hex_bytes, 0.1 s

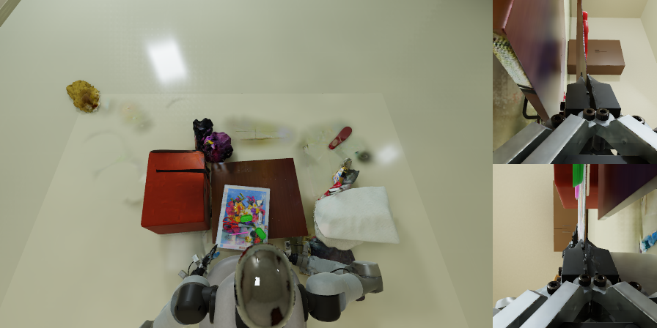R 116 1388 141, -95 0 31, 0 100 0, 2. L -163 1388 157, 54 0 84, 1 -100 0, 2. Camera 1445, 1 90 44, 100 -1 0

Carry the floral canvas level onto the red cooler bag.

80476D7FD800800800FFF800898805800800800FFF
